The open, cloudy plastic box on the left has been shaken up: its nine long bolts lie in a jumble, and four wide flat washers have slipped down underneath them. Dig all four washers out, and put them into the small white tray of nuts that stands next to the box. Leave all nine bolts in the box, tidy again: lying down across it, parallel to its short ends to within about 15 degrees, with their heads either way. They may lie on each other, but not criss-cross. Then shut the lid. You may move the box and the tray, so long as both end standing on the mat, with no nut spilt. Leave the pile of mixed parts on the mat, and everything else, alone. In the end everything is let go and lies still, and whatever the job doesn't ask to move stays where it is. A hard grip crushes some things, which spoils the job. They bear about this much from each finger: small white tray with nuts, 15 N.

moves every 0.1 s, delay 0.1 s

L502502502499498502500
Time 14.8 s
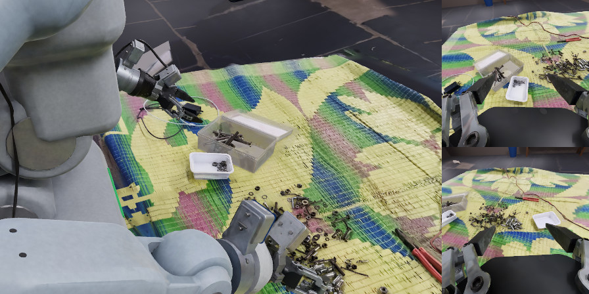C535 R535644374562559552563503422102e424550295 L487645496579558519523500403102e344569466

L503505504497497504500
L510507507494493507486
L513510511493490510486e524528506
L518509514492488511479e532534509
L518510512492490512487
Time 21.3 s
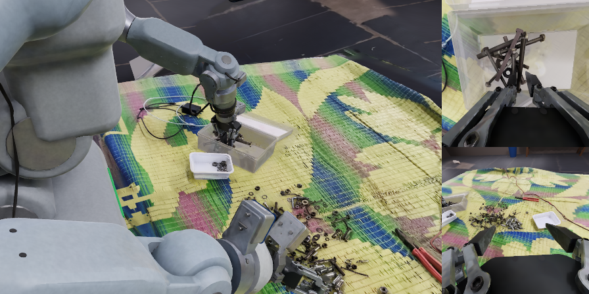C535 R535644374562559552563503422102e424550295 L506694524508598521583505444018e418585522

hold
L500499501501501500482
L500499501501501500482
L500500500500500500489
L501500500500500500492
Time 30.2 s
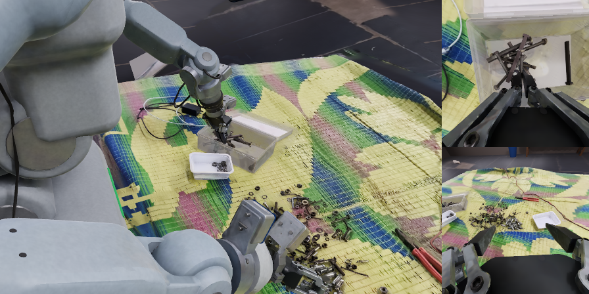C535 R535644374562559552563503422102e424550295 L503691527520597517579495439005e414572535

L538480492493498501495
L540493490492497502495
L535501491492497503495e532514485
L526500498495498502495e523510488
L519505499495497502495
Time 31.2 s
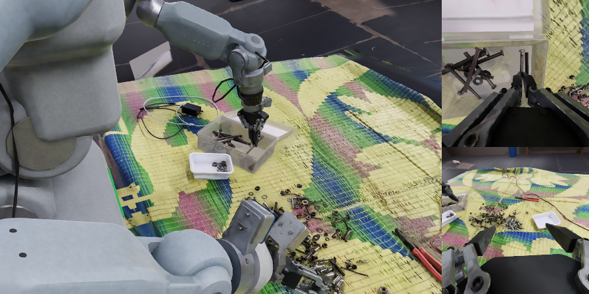C535 R535644374562559552563503422102e424550295 L526689519511599497582490444005e435577527

L504504500498499501495e510495501
L502506499e510494502
L502507502499500501495
L500508500
L501507499498499501495
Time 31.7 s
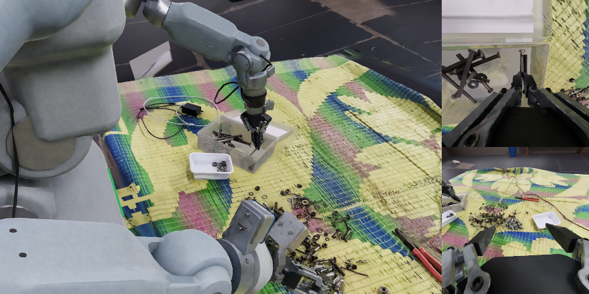C535 R535644374562559552563503422102e424550295 L528692519509599494583489446005e440576526

L500505500
L501502501
Le503496503
Le502496503
hold
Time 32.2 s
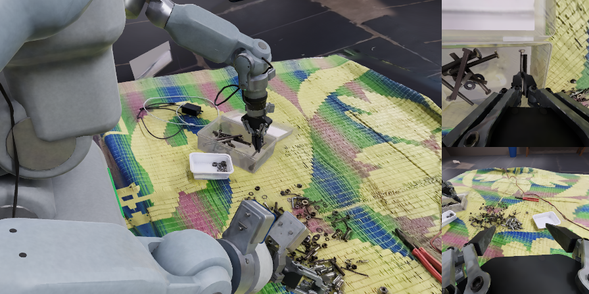C535 R535644374562559552563503422102e424550295 L528694518508599492584489447005e442576525

L499499502
hold
hold
hold
hold
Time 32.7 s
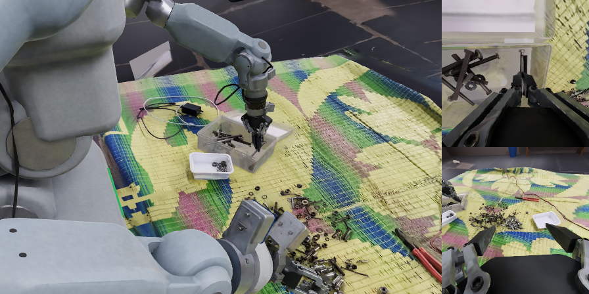C535 R535644374562559552563503422102e424550295 L528694518508599493584489447005e442576525

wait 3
L501504500
L500509500
L499512499
L499512498
L498508498500500501514
L498504499500500501507
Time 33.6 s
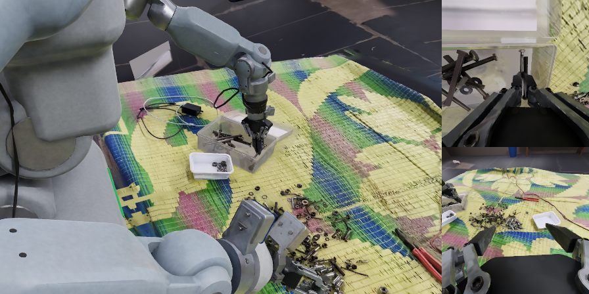C535 R535644374562559552563503422102e424550295 L529697518509599493584489447006e444577524

L498502499
L499502499
L499502499
L499501499
L499494499500502500500
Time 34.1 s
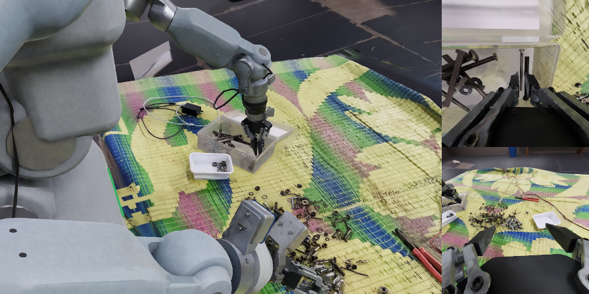C535 R535644374562559552563503422102e424550295 L528698518508599493584489447012e444577524

L499488500500504501500
L494480504501507502500e497485516
L491474507501510502500e495480521
L480479513502514503500
L473487514502516504500
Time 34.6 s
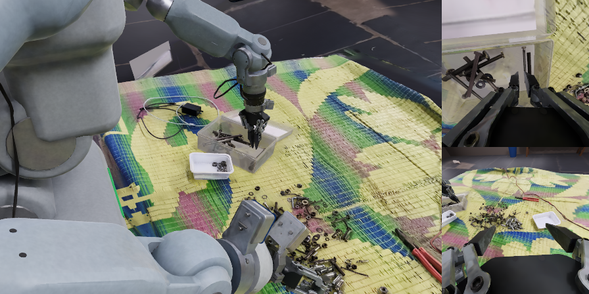C535 R535644374562559552563503422102e424550295 L525690520504600493578492437012e442572529

L479494510502511503500
L480496510502510502507
L477496511501512502507e494480516
L474497514502510503506e495478517
L479497512502509503505
